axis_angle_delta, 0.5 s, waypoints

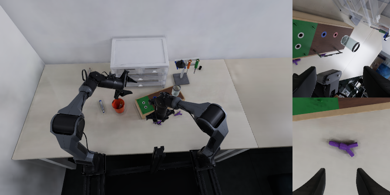R 207 -72 71, -9 3 -99, 20 -98 -5, 39. L 346 75 232, 20 -76 -61, 57 -42 71, 60. Camera -159 30 990, 50 -3 -87, -5 -100 1

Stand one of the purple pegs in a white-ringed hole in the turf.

right position: 0.5 -1.1 0.1; rotation: 0.20 0.13 -0.97 36.8; gripper: 4.4
left position: 0.0 0.0 0.0; gripper: 6.0
